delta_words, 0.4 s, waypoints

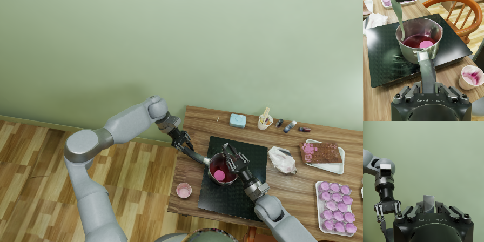R 199 1015 421, -49 -6 87, 87 4 49, 26. L 56 1137 436, 54 77 -36, -56 0 -83, 31. Camera 1288, 1 88 47, 100 -1 0

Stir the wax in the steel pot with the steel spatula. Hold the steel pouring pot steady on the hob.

R down 56 tipnear 1 close 11 L right 0 tipaway 0 close 7
